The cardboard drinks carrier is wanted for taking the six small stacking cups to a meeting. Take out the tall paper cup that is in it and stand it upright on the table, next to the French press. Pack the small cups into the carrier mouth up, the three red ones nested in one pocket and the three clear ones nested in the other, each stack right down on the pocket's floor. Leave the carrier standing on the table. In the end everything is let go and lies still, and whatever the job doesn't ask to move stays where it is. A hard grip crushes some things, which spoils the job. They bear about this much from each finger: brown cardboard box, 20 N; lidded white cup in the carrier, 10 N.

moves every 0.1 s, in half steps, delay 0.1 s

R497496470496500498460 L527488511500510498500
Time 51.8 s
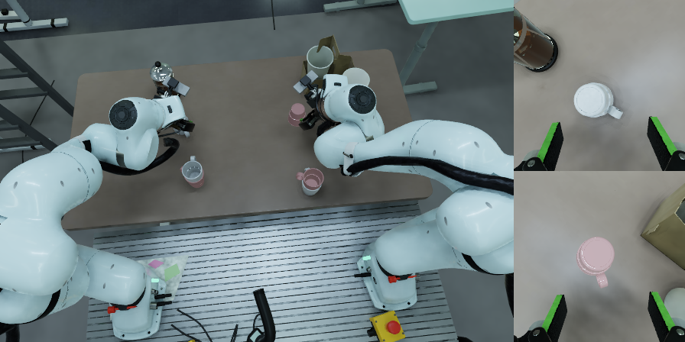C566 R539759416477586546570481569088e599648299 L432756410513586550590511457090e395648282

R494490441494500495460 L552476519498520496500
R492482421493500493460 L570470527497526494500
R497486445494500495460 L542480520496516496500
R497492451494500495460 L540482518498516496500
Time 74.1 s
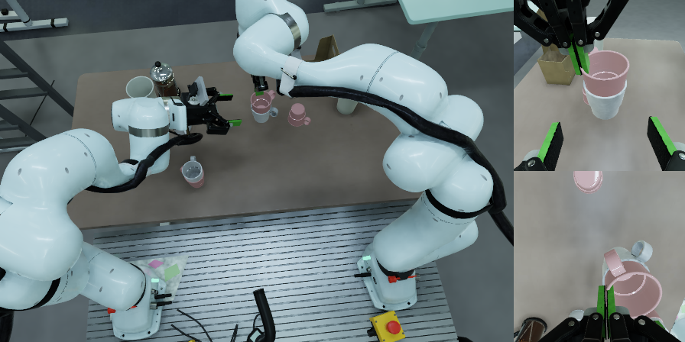C566 R498726413502600492523492403004e580656333 L483733402590534527529500404090e397648289

R500494502
R500494500
hold
hold
hold
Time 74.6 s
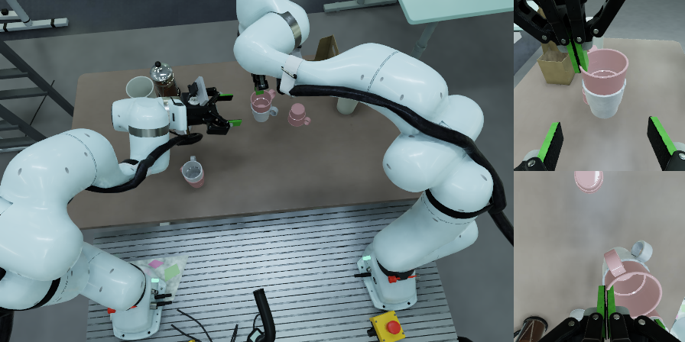C566 R498726413502600492523492403004e580656333 L483733402590534527529500404090e397649290

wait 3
L522510504502500500500
L543520508504500502500
L557522514
L551514517
L525502510
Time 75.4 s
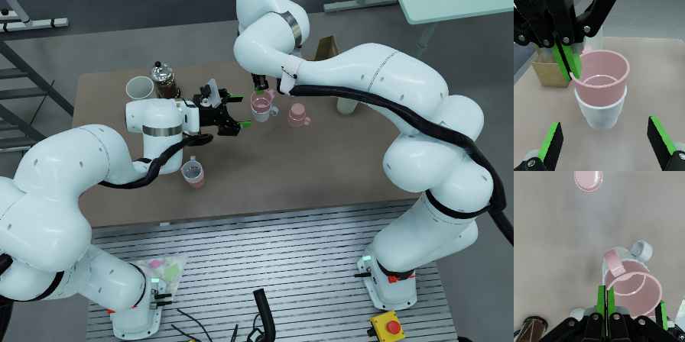C566 R498726413502600492523492403004e580656333 L492736403590535527528501404090e400649294

L519504508
L521502508
L529504511
L519504508
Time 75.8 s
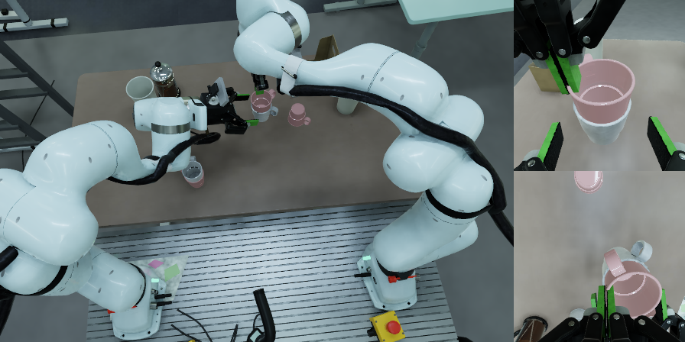C566 R498726413502600492523492403004e580656333 L497737405590535527528501404090e402650297

L512502505
L510502505
L516504506
L512504505
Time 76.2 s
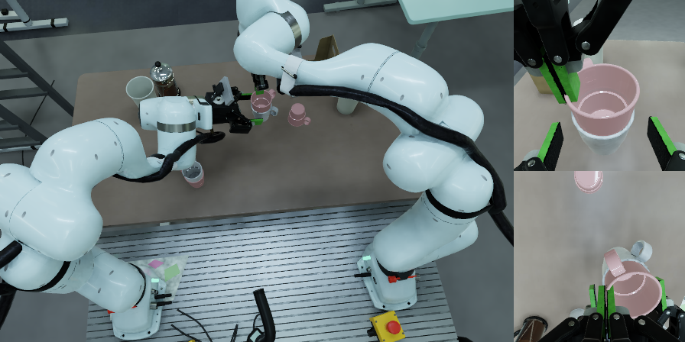C566 R498726413502600492523492403004e580656333 L499738406590535527529501404090e404650299

L508502503
L508500503
L508502503500500500460
L508502505500500500460
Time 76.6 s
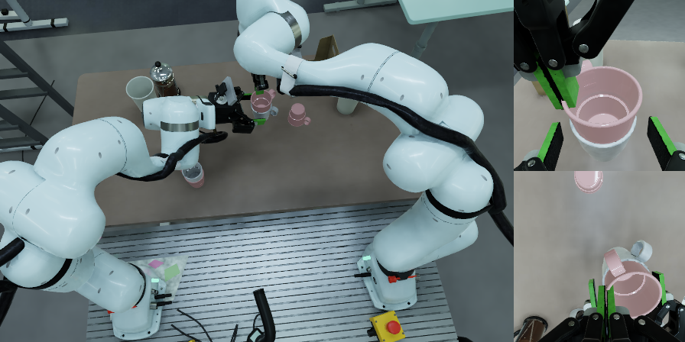C566 R498726413502600492523492403004e580656333 L501738406590535527529501404089e405650300

L504500504500500500460
L504498502502500500460
L502500500502500500460
L502500500500500500460
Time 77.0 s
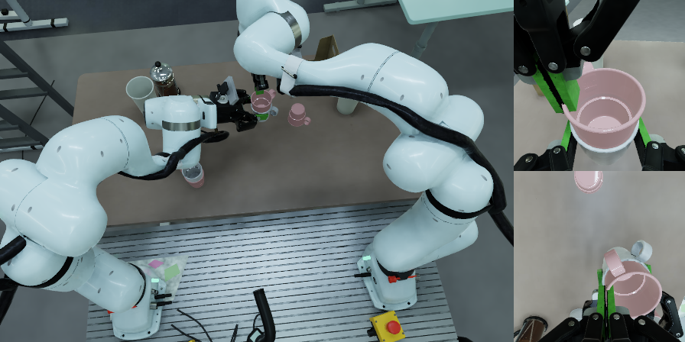C566 R498726413502600492523492403004e580656333 L502738407590535527529501404060e405651301

L502500500500500500460
L502500500500500500460
R500474500 L500512500
R500446500 L500524500
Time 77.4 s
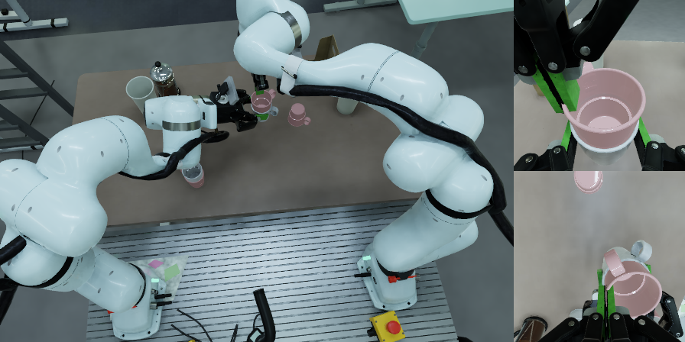C566 R498725413502600492523492403004e580656333 L502738407590535527529501404060e406651302

R504428502500494500495 L498540500
R504422504500488502495 L492564495497500506490
R523472510498476500495 L502520500
R530516521500466500495 L500490504
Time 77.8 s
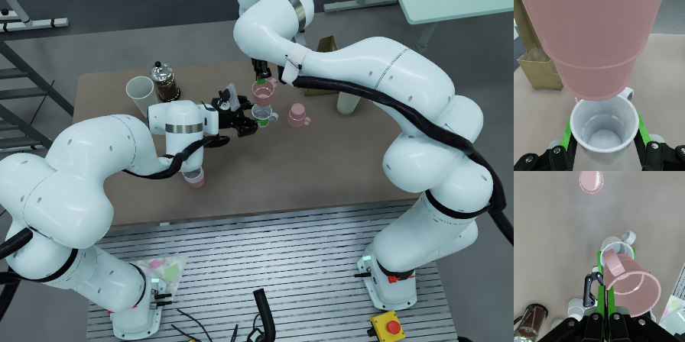C566 R499713414502600492530492405004e580656333 L502746407590535527528501404060e407652305

R534528525502462500495 L498494500
R534518521502460500495
R534514517502462500495
R536518520502462500495
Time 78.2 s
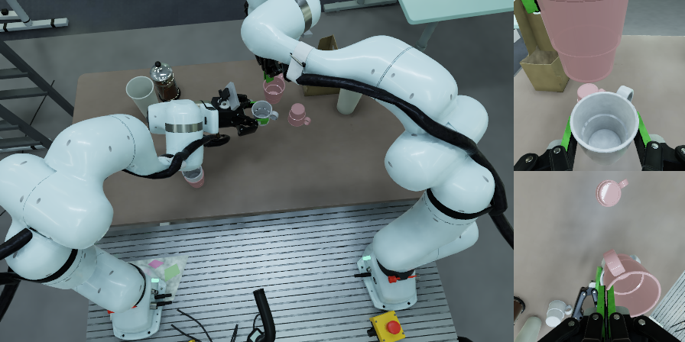C566 R506716418504600493556492417004e582655333 L502745407590535527528502404060e407652305

R534520521502462500495
R536518520502462500495
R546522526502464500495
R557530532502468500495
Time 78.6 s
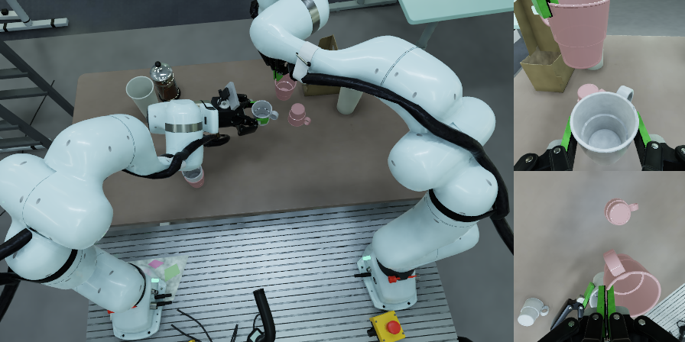C566 R513720422505600495576493436004e584655332 L502745407590535527529502404060e407652304

R550526527502476500495
R548524527502474500495
R550526527500468500495
R542522522500476500495
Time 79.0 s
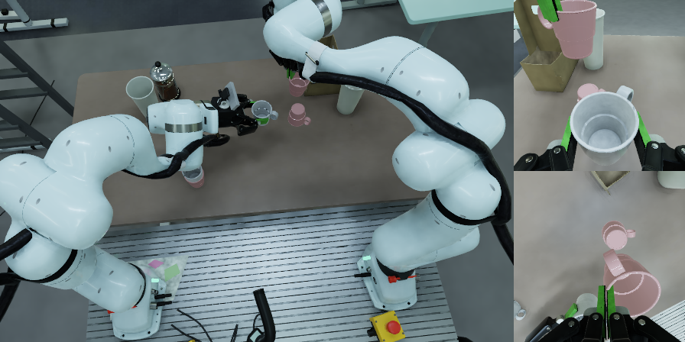C566 R523725427505600497588494454004e586654331 L502745407590535527528502404060e407652304

R542524526500474500495
R540522524502466498495
R553528535502462498495
R549528537500462500495
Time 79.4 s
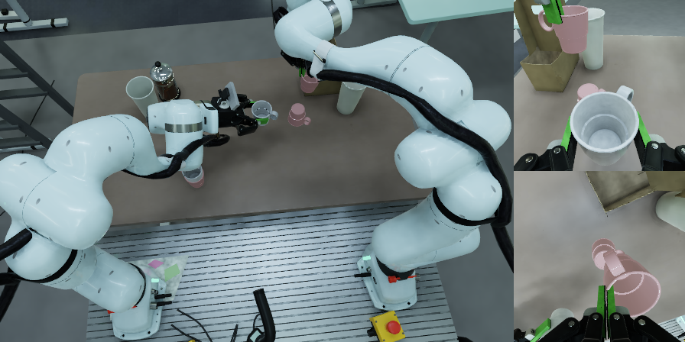C566 R532730433506600498596494475004e588654332 L502745407590535527528502404060e407652304

R531524535500462498495
R522522538500462498495
R512514525500478498495
R510508523500478500495
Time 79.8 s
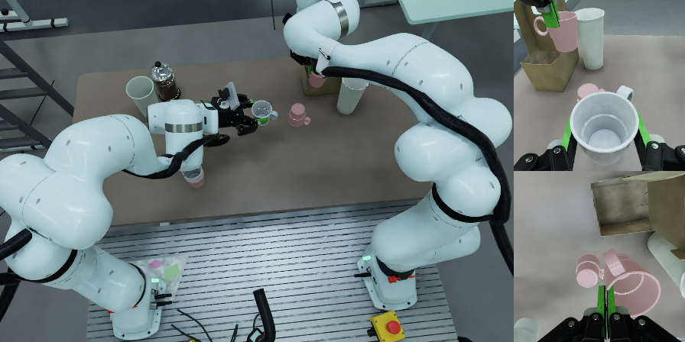C566 R539734440507600500600493500004e589655334 L502745407590535527528502404060e407652304

R508508523500472498495
R506510525500478498495
R508512523500478498495
R504506518500476500495
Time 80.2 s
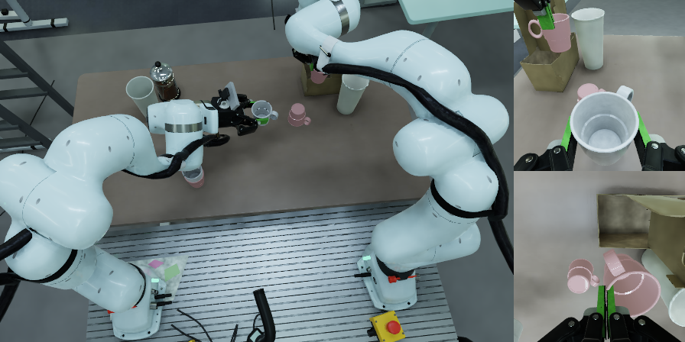C566 R540736444508600501598492517004e589656337 L502745407590535527528502404060e407652304

R505506515500478500495
R503506512500486500495
R503508512500478498495
R503506514500468498495
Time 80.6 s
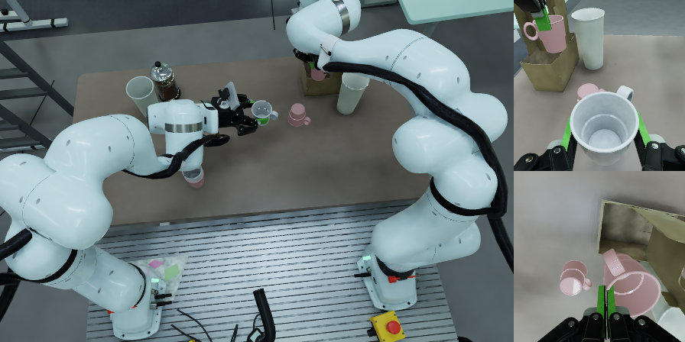C566 R541737446507600502594492532004e589657338 L502745407590535527528502404060e407652304

R503506512500478500495
R503504510502476500495
R501502506500466500495
R500502502500478500495
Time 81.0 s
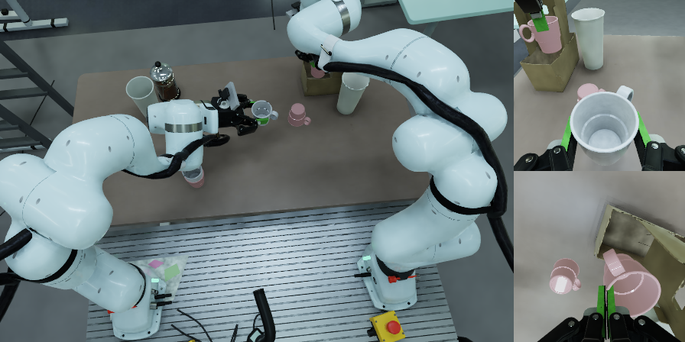C566 R541737448507600504586492551004e589657339 L502745407590535527528502404060e407652304

R504502502500494500495
hold
hold
hold
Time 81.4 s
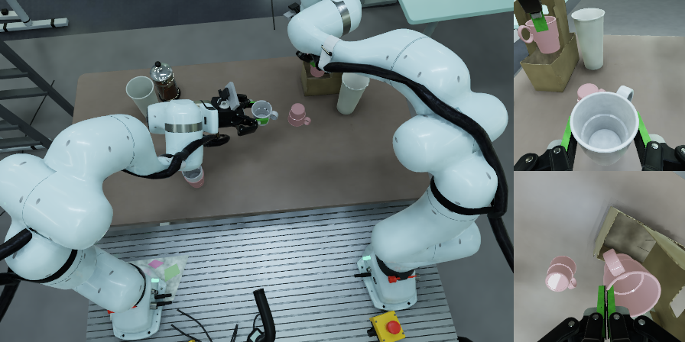C566 R541738448507600504583492556004e589657340 L502745407590535527528502404060e407652304

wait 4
R506518525503502494495
R513534550505504490495
R508532543503504492495
R500540520
R498548500
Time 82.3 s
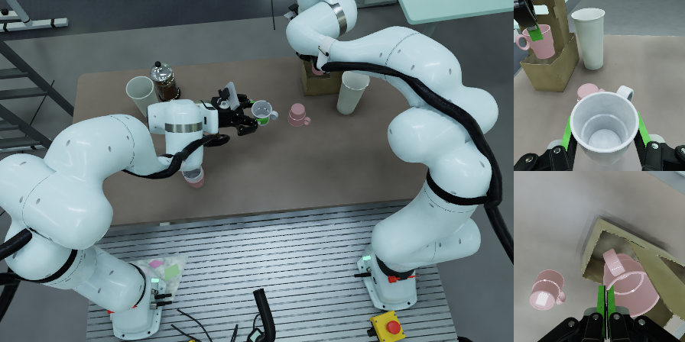C566 R543744455511599506583488554004e589660345 L502745407590535527528502404060e407652304

R500546500
R504550504
R502538504
R500546500
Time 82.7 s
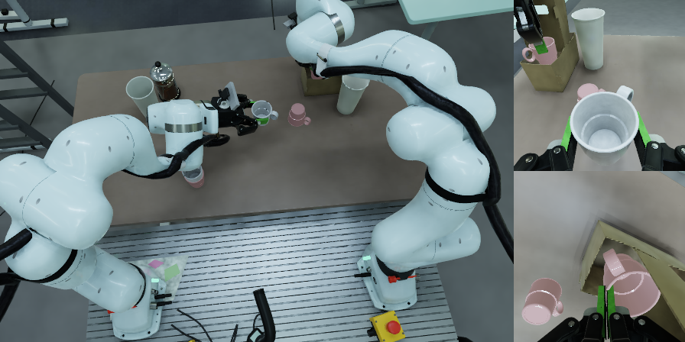C566 R543753455511599506583487554004e588661347 L502745407590535527528502404060e407652304

R500532504
R502522504
R502518502
R502524502
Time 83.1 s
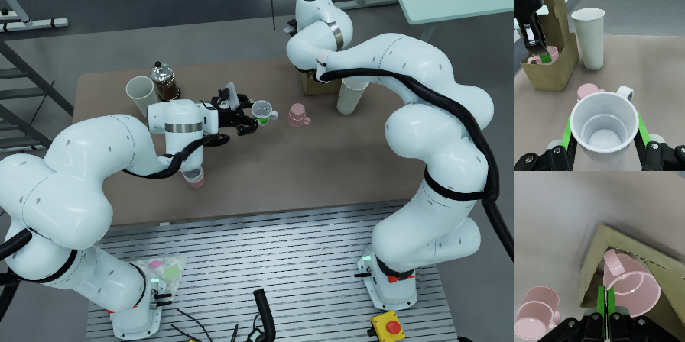C566 R544759455511599506583487554004e588662348 L502745407590535527528502404060e407652304

R502522504
R502514504
R502514504
R502516504
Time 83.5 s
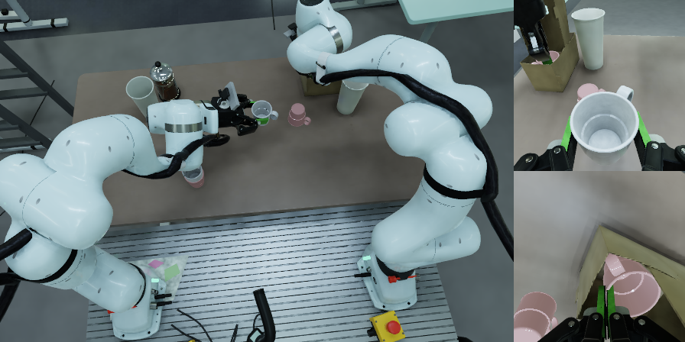C566 R544763455511599506583487554004e588663349 L502745407590535527528502404060e407652304

R502516504
R500510502
hold
hold
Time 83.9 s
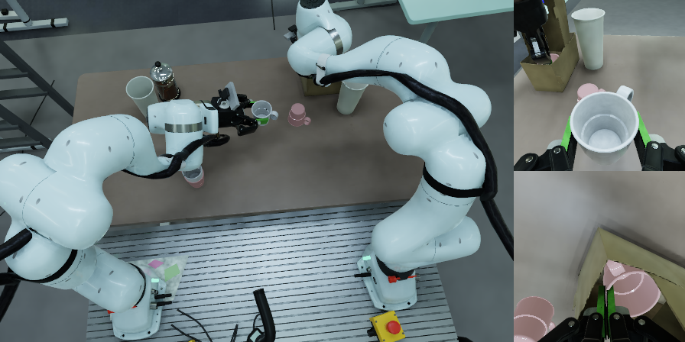C566 R544765456511599506583487554004e588663350 L502745407590535527528502404060e407652304

hold
hold
hold
hold
hold
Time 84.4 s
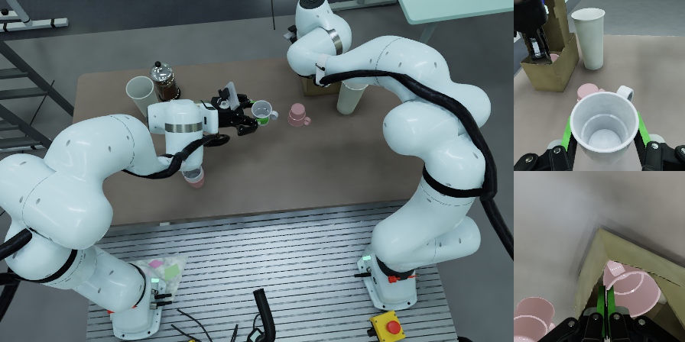C566 R544765456511599506583487554004e588663350 L502745407590535527528502404060e407652304

hold
R500500500500500500514
R500498500500500500506
R500498500500500500506
hold
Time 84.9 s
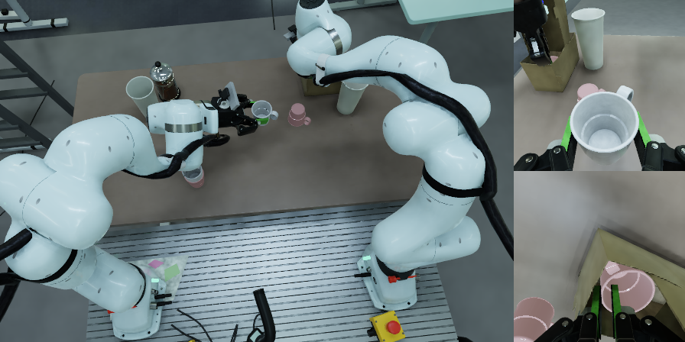C566 R544765456511599506583487554012e588663350 L502745407590535527528502404060e407652304

R496460496
R491420493
R487392489
R487398487
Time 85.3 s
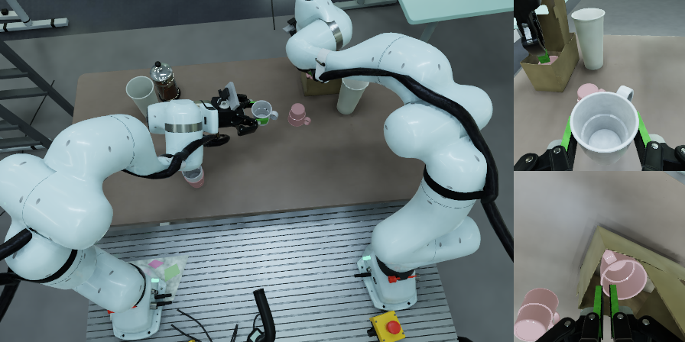C566 R543755456512599507583487554010e588662348 L502745407590535527528502404060e407652304

R458426480
R427438469498498502500
R425460449496494504515
R451474443495492508515
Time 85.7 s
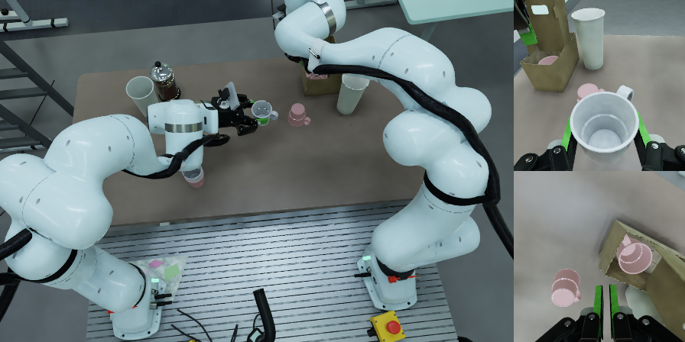C566 R532739450511599506582488555011e586660344 L502745407590535527528502404060e407652304

R471484445495492510513
R476488459497494506500
R468488455498494504500
R467488451495494506500
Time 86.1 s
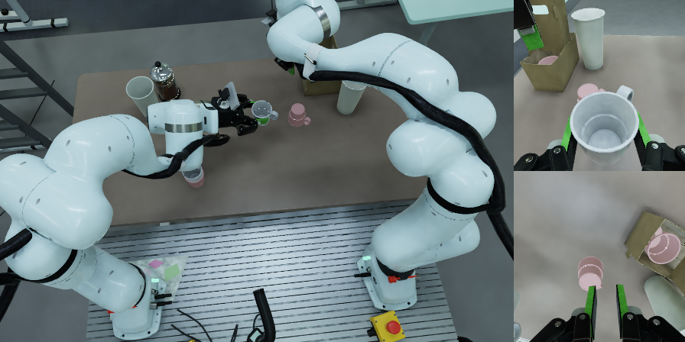C566 R525736441506600504580493560025e585657338 L502745407590535527528502404060e407652304

R460482438495492508500
R474484455497494506500
R474488457495494506500
R468490453495492508500
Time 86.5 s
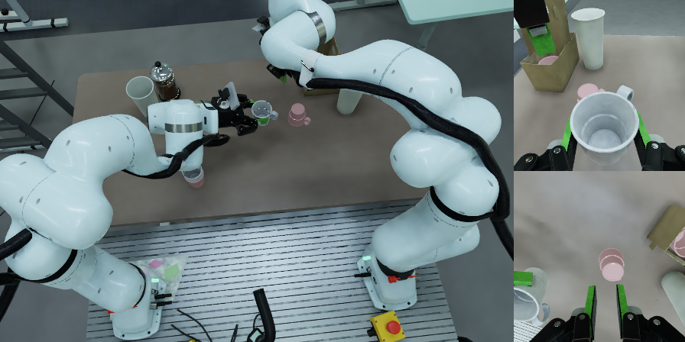C566 R518733431502600501577497563025e585655332 L502745407590535527528502404060e407652304

R460482440495492508500
R474484453497494506500
R479490466498494504500
R481496472496494504500
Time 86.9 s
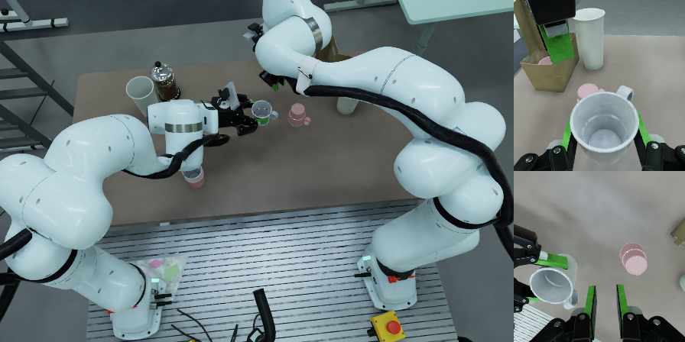C566 R512730421498600499574502567025e585653328 L502745407590535527528502404060e407652304

R479492468498496504500
R485490472498498504500
R490494479
R490498483498496502500
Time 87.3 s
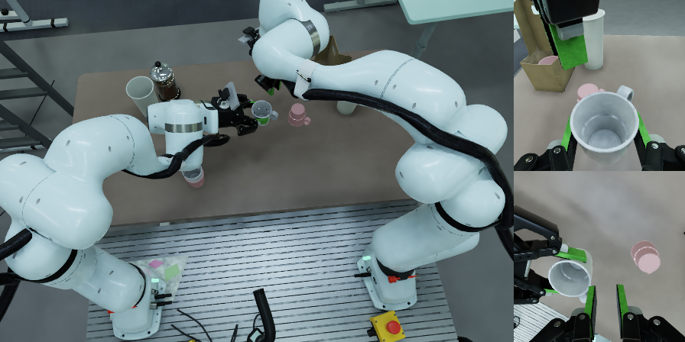C566 R508728416496600497573505569025e585652325 L502745407590535527528502404060e407652304

R491496485
R493494485500498504500
R493494485
R493498485500498502500
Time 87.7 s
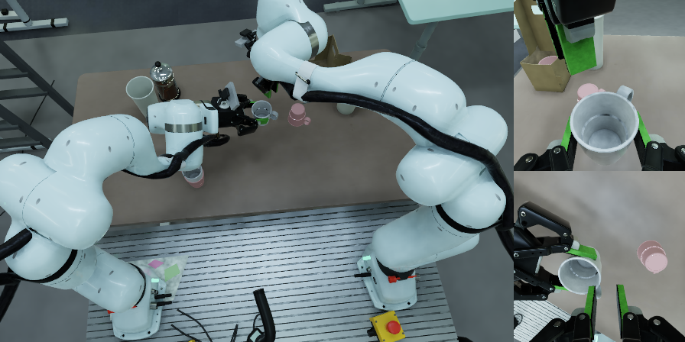C566 R506727414495600496571506570025e585652324 L502745407590535527528502404060e407652304

R495500489
R496500496
hold
hold
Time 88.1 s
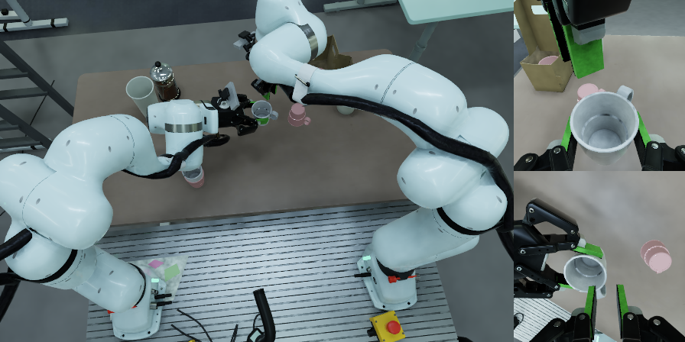C566 R505727412495600496571506570025e585652323 L502745407590535527528502404060e407652304

hold
R498518498
R496534496
R496532498
R496526500
R498520500
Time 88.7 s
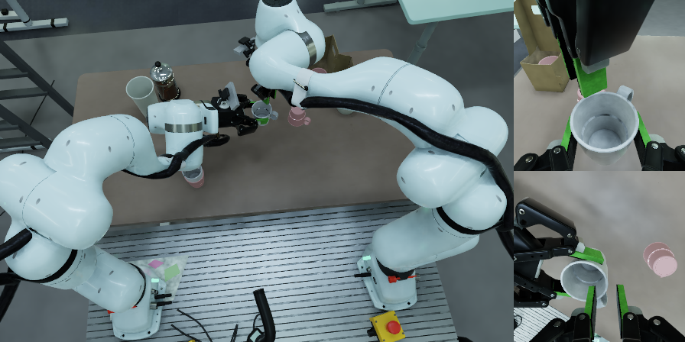C566 R505732412494600496571507570025e585652324 L502745407590535527528502404060e407652304

R498526498
R498522500
R498516500
R498514500
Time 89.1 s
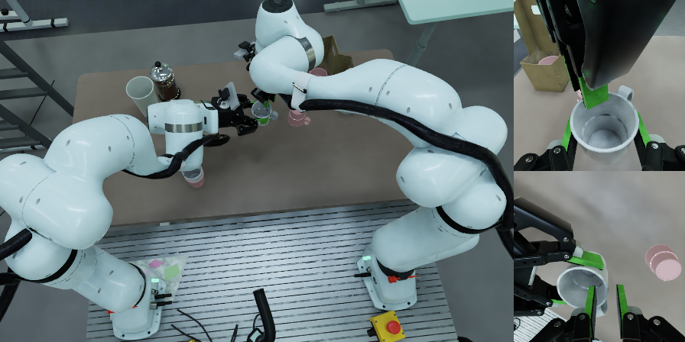C566 R505736411494600496571507570025e585652324 L502745407590535527528502404060e407652304

R498510500
R498510502
R500510502
R500512500500500498474
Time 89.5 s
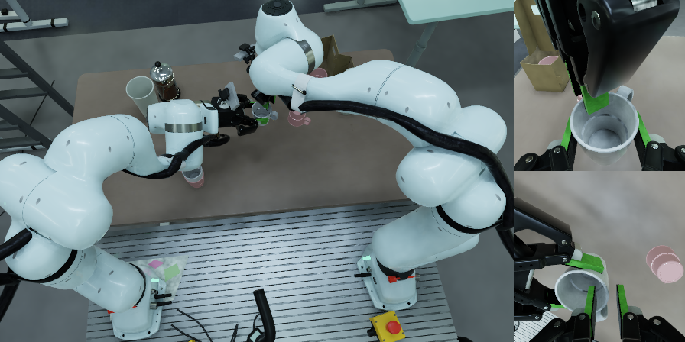C566 R504738411494600496571507570025e585652324 L502745407590535527528502404060e407652304

R498508500502500498474
R498504500502500500476
R498504500500500500487
R500502500500500500495
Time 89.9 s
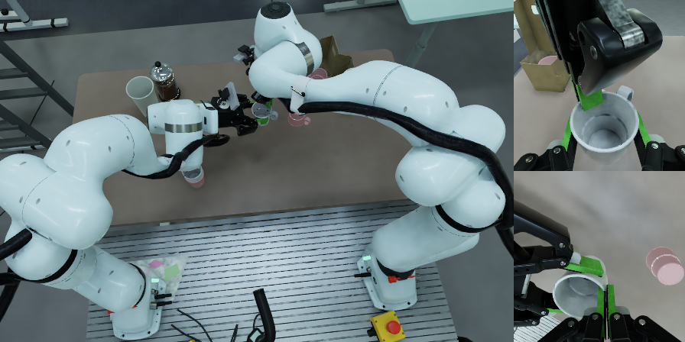C566 R504740412495600497571506570004e585652325 L502745407590535527528502404060e407652304

R500502500500500500495
R500502500500500500495
hold
L500498502500500500531
L500498502500500500531
L498498500500500500531
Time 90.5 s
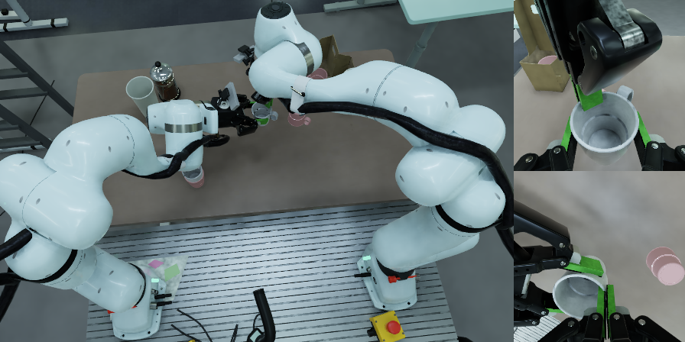C566 R504740411495600496571506570004e585652325 L502744407590535527528502404063e407652304

L496502498498500500523
R502468500 L496504496498500500514
R502440500 L498500500500500500505
R525434514
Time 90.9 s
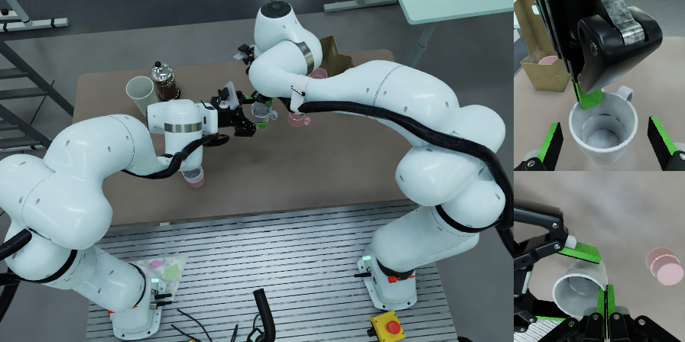C566 R504737412495600497571506570004e585652325 L502744407590535527529501404090e407652304

R543452528498502500495
R539482530
R536486528
R539486530500502500495
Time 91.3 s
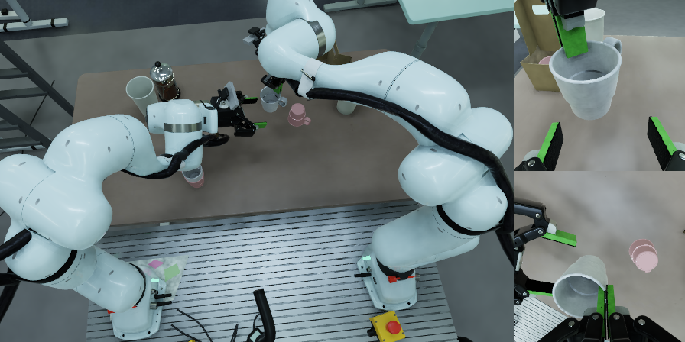C566 R511729417494600496572506569004e586652324 L502744407590535527529501404090e407652304

R558482546
R541488530
R532486525498502500496 L508504503495498506480
R537480530 L513508507491494513480
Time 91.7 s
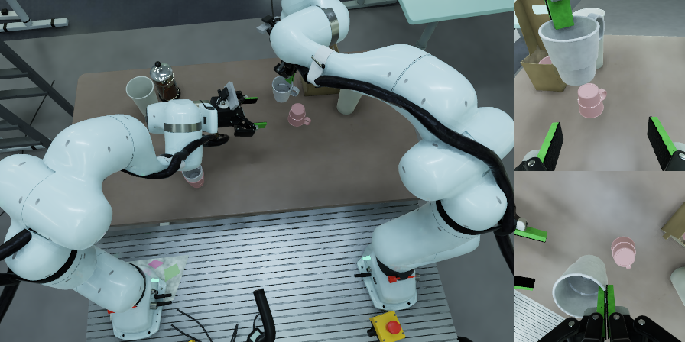C566 R520726424494600497573506568004e588652326 L501745407589536527529501404089e407652304

R558472546498504500496 L521508512488494517482
R537482530 L517504510493496511492
R530482525 L513508509493496509500
R537472532500502500496 L513510509491494511500
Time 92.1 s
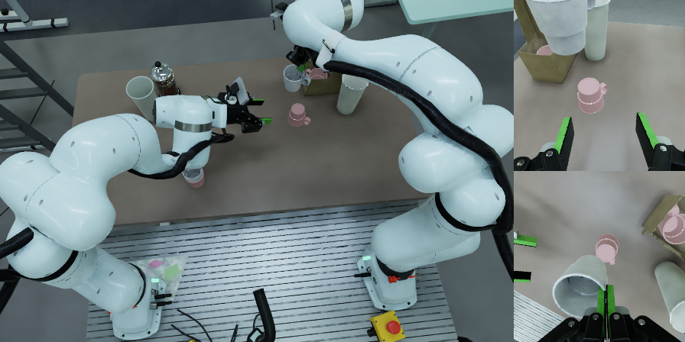C566 R529722431494600496574507566004e589653328 L504746408585545528532498405070e409652305

R554462543 L521508510489494515500
R535476530 L517504510493496511500
R526478525498502500496 L513508509493494511500
R535470530 L513510509491494511500
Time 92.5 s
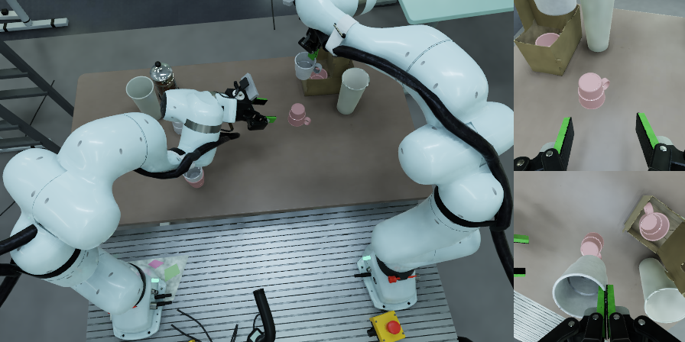C566 R537717438494600496576507565004e590654332 L507747410579554528536496407070e411653306

R552456541498504500496 L521508510489494515500
R536472528 L515506509491496511500
R528474525 L513506511493494511500
R533468529500500498496 L519510510491492513500
